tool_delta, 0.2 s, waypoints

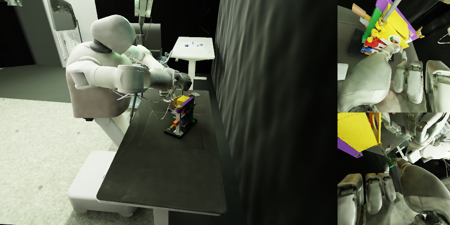R 90 544 1188, 4 80 60, -100 6 -2, 12, tips -47 -85 191, -45 -103 191, -28 -79 96, -7 -84 89, 10 -90 78. L 28 633 1150, 59 15 -79, -80 -2 -60, 10, tips -39 85 190, -39 102 190, -25 77 97, -6 79 93, 13 85 83. Camera 816, 0 53 85, 100 0 0

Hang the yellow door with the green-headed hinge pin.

R502500503500500500488t500500500i500500500r500500500 L500500500500500500490t500500500m500500500r500500500l500500500
